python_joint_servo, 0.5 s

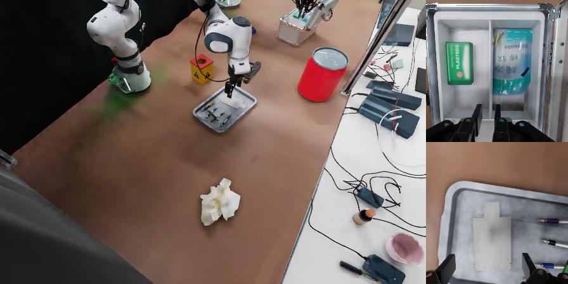R joints 2 17 14 -132 -8 149 25, 498 -363 72, 0 0 -100, -3 -100 0, 87. L joints -6 18 -10 -118 4 136 -96, 567 381 135, 0 1 -100, 98 -21 0, 19. Camera 841 -1129 868, -29 48 -83, 86 52 0
right.servo_j([0.043, 0.304, 0.253, -2.312, -0.141, 2.600, 0.444])
right.gripper.move(0.087)
left.servo_j([-0.110, 0.319, -0.172, -2.067, 0.075, 2.381, -1.672])
left.gripper.move(0.019)

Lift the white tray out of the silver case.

right.servo_j([0.044, 0.306, 0.249, -2.311, -0.145, 2.598, 0.445])
left.servo_j([-0.110, 0.350, -0.170, -2.067, 0.081, 2.411, -1.672])
left.gripper.move(0.018)
